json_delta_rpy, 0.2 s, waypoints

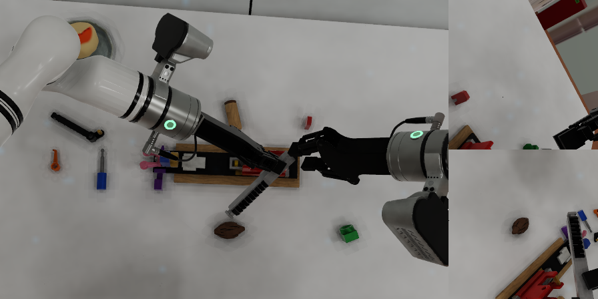R 313 -79 160, 11 68 -73, 44 62 65, 25. L 306 -40 141, -24 -78 -58, -54 -39 75, 10. Camera 159 19 910, 21 1 -98, 5 -100 0

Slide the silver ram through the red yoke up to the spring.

{"right": {"position": {"x": 1.1, "y": 6.0, "z": -7.9}, "rotation": {"roll": -0.1, "pitch": 0.1, "yaw": -0.1}, "grip": 0.39}, "left": {"position": {"x": -0.2, "y": -0.2, "z": 0.0}, "rotation": {"roll": 0.0, "pitch": 0.1, "yaw": 0.0}, "grip": 0.00}}
